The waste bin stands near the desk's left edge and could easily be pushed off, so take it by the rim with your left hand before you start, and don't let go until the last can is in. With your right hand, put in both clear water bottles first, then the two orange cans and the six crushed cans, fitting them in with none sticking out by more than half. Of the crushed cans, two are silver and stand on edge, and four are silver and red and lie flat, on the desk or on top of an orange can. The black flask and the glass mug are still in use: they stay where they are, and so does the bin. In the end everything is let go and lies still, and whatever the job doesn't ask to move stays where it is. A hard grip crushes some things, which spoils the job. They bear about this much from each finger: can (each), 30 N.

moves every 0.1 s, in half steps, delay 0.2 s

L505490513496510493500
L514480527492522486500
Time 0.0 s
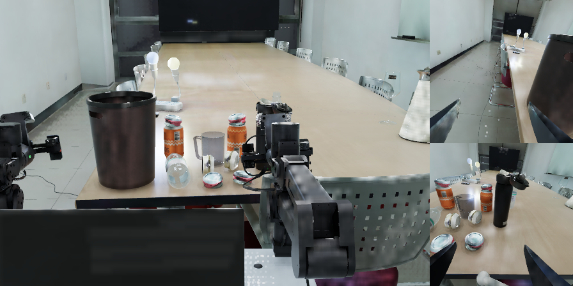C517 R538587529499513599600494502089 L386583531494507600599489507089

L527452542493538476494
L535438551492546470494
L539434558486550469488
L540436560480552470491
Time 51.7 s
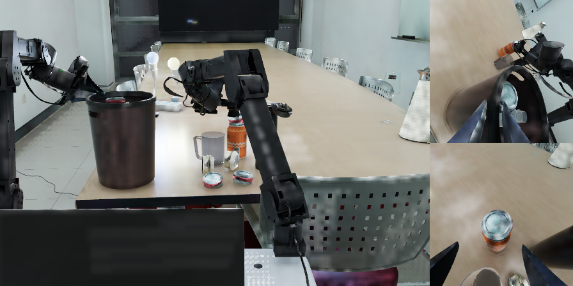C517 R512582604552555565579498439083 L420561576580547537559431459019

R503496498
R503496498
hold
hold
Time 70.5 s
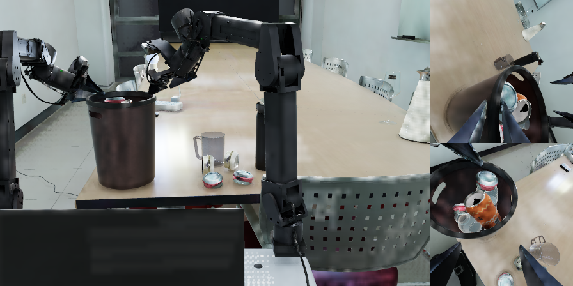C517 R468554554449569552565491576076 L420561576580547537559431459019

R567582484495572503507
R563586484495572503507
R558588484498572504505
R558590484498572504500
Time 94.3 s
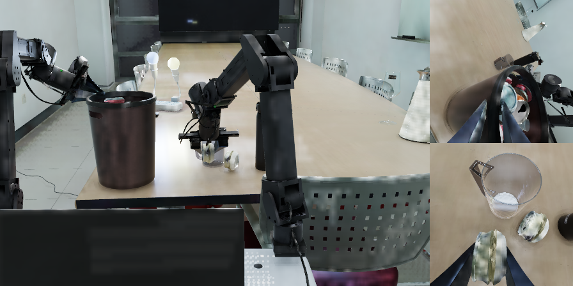C517 R497603571497578563600498507034 L420561576580547537559431459019

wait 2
R489474497502502503500
R480446493503502505500
R466414490505500509500
R463402485505500509500
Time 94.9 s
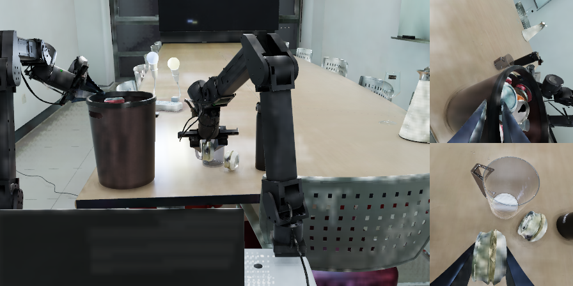C517 R496600571497577563600499506034 L420561576580547537559431459019

R456394480505500509500
R452388475505500509500
R449386472505498509500
R449386472504498507500
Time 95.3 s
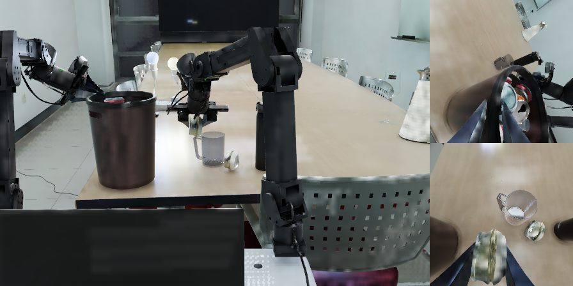C517 R487579569491573568600505507034 L420561576580547537559431459019

R444394473504496507500
R441404475504496507500
R434432474500494504500
R427452476500494504500
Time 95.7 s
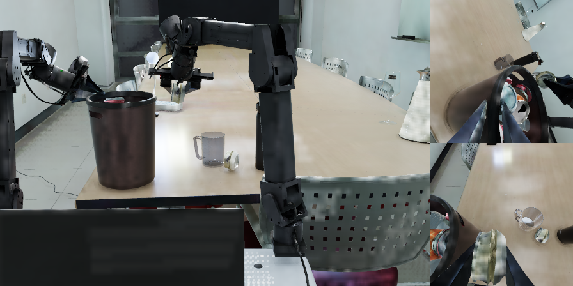C517 R475554565484568572599512511034 L420561576580547537559431459019

R413486475499492503500
R401506477499492503500
R392524478499492503500
R390534479499492503500
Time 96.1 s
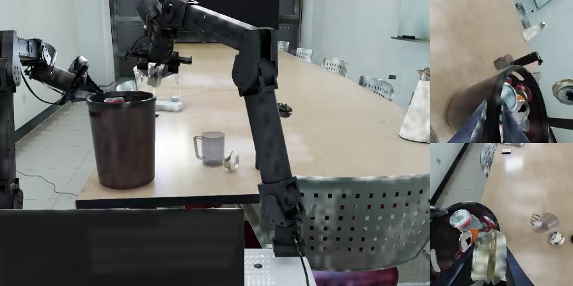C517 R458544560477565572597516517034 L420561576580547537559431459019

R405538484499492503500
R421536489498494501500
R449544496492496498500
R474560499485498495500
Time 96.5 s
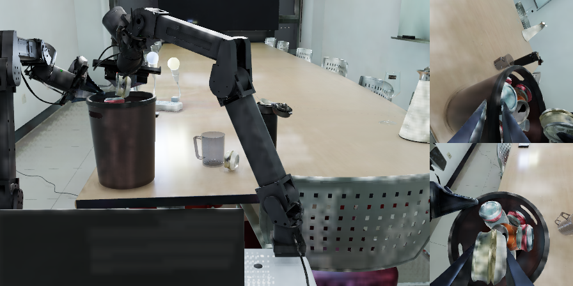C517 R438550555471566570596518523034 L420561576580547537559431459019

R489560497484498493500
R495550499485500495500
R497532499491500496514
R497518499495498499513
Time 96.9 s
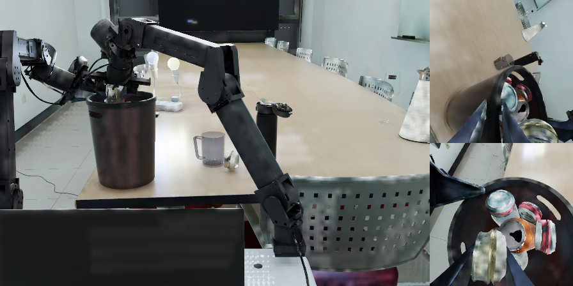C517 R433559554472571565596517523034 L420561576580547537559431459019

R497508499497498499508
R497506499
R498506501
R498508501
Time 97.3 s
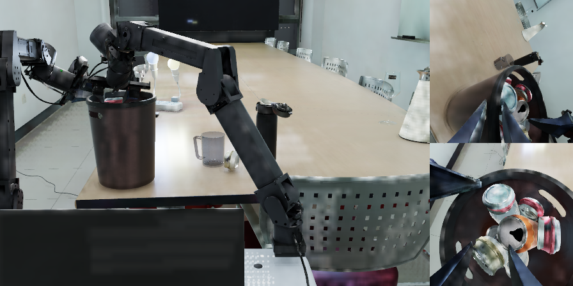C517 R433561554473573563596516523046 L420561576580547537559431459019

R497508499
R499506498
hold
hold
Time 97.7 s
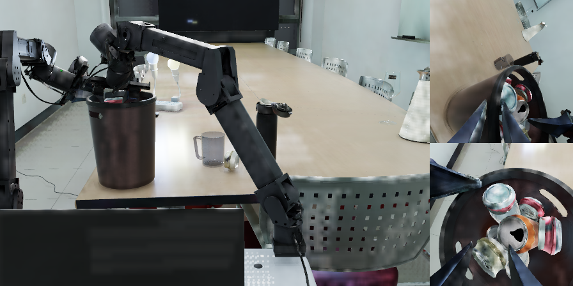C517 R433562554473573563596516523046 L420561576580547537559431459019

hold
R508472490504502502500
R517444478509502504500
R546434480511506503500
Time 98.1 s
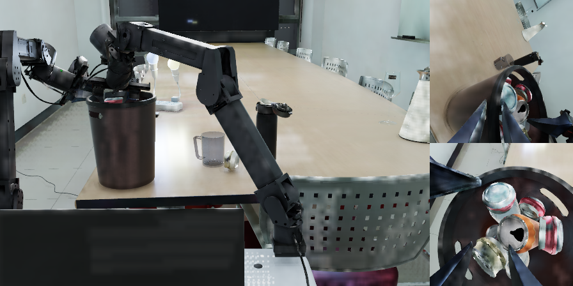C517 R433562554473573562596516523046 L420561576580547537559431459019

R565438485511510503500
R596466501506518499500
R617482517505524497500
R632496526507530496500
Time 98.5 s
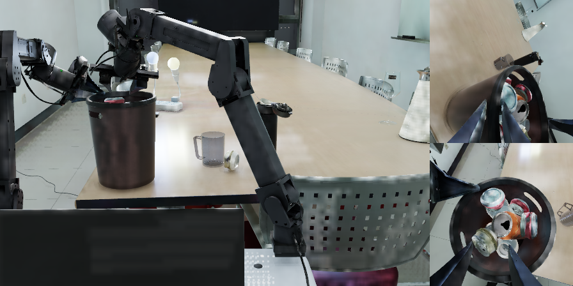C517 R441553550474571566596516521046 L420561576580547537559431459019

R635506527508530498500
R628534531507532496500
R619554536507532496500
R604574538508532493500
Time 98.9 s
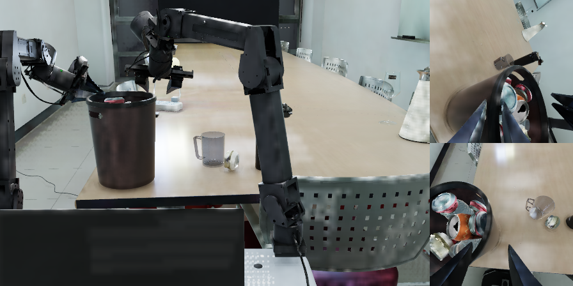C517 R467555554489570570599512504046 L420561576580547537559431459019

R595584539508532493500
R587590541508532493500
R583594539508532493500
R578596537507532491500
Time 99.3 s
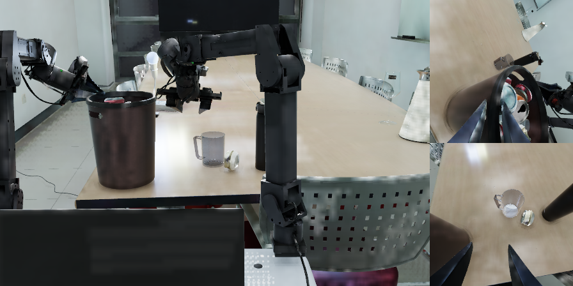C517 R488572560507570571599506484046 L420561576580547537559431459019

R573600536504532491500
R562592531504528491500
R556578527505524492500
R540552528504516495500
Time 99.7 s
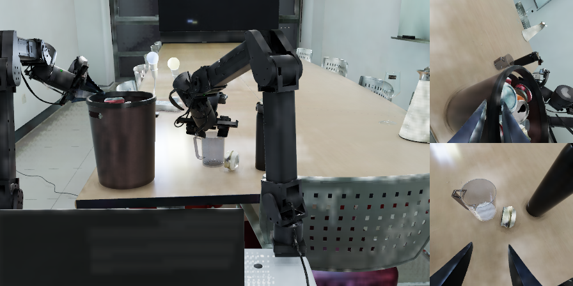C517 R502592565525569568594500466046 L420561576580547537559431459019

R528536528505510497500
R515516517503506498500
R509504507
R505498501
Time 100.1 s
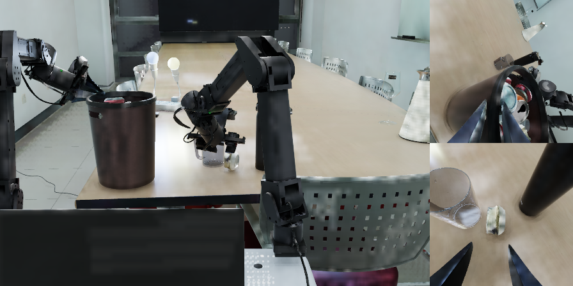C517 R509603570532568566590499457046 L420561576580547537559431459019

R504496502
R503496501
R503496501
R504498500
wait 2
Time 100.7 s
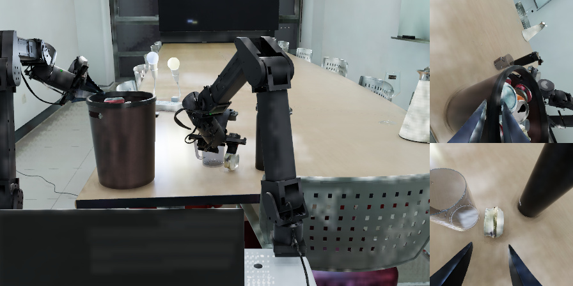C517 R510603570533567566590498456046 L420561576580547537559431459019

hold
hold
R509518520500498500506
R518534538500494500506
R520544546500494500500
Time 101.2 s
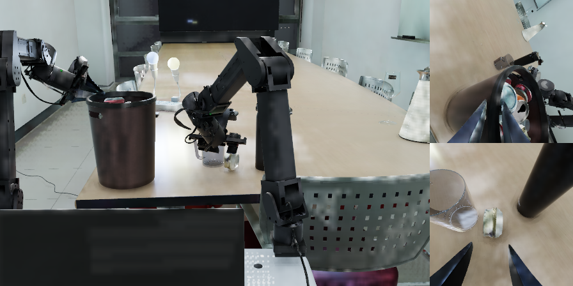C517 R510604571534567566590498456047 L420561576580547537559431459019

R514544547501492502500
R508534537501494502500
R500522528502494503500
R496508516502496503494
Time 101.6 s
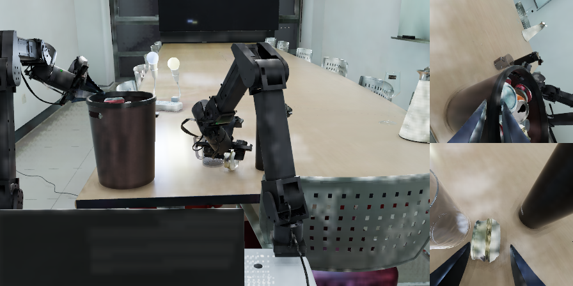C517 R515612578534566566590496457051 L420561576580547537559431459019

R493502509500496504494
R493500504500496504487
R492500502499496503487
R494500501499498503487
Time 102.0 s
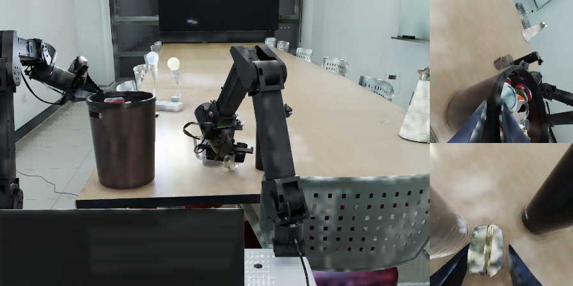C517 R516614581533566567591497458044 L420561576580547537559431459019

R494500501499498503487
R496500500501498502487
R497500502501500502494
R498500501501500502494
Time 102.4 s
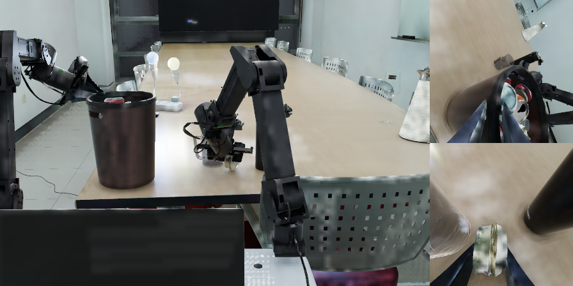C517 R515613581532567567591497459035 L420561576580547537559431459019

R500490500500500500494
R500478500500500500504
R498458497
R496442493
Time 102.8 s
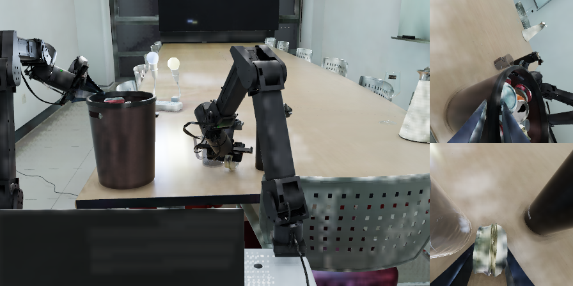C517 R515613581532567567591497459035 L420561576580547537559431459019

R496450489
R496464486
R501482490
R504488495
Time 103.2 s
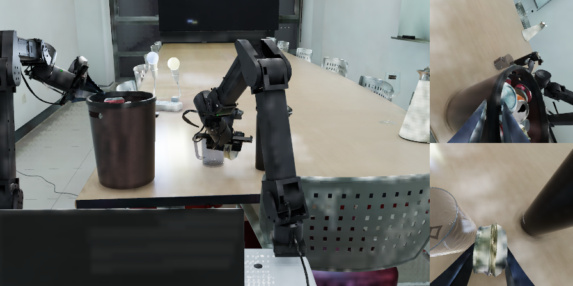C517 R514605580531567567592498460035 L420561576580547537559431459019

R503492498
R504492500
R503492501
R503492501
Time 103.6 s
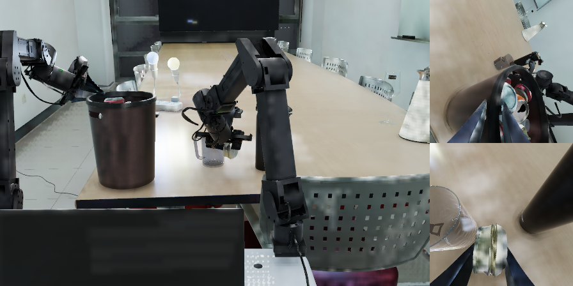C517 R514604579531568567592498460035 L420561576580547537559431459019

R503494501
R503496501
hold
hold
hold
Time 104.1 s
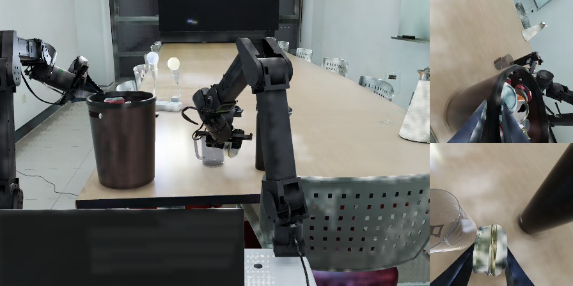C517 R514603579532567567591498459035 L420561576580547537559431459019

hold
R494478482500490500500
R489456465502482499500
R471432452502470499500
R459426447502460499500
R440416457499454498500
R424412470499450498500
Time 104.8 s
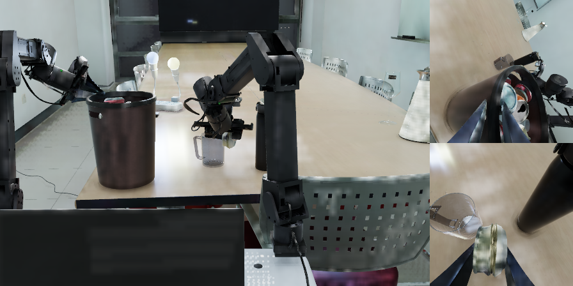C517 R512591573524564573595499470035 L420561576580547537559431459019

R411410483501448497500
R405408493501450497500
R401410501501448497500
R398416505501448497500
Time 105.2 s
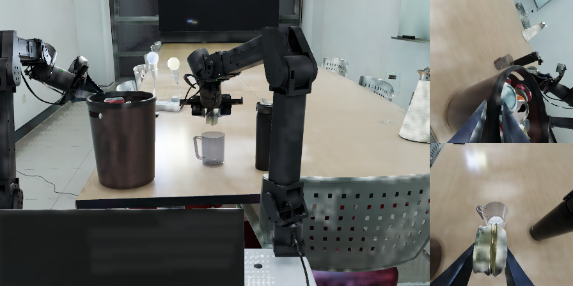C517 R498572569502562579600499499035 L420561576580547537559431459019

R394426505499446498500
R389428505499446498500
R384446504498446497500
R377462501498446497500
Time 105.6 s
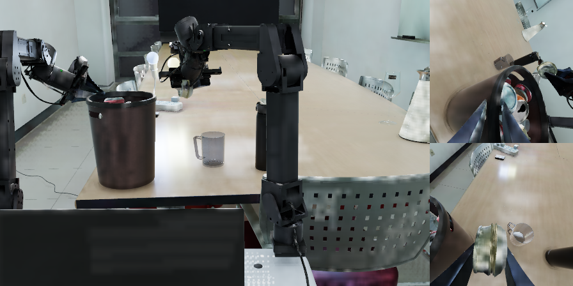C517 R479552571477559577596500529035 L420561576580547537559431459019

R377490496496450498500
R379504492496454498500
R396522489495460496500
R412532489493466492500
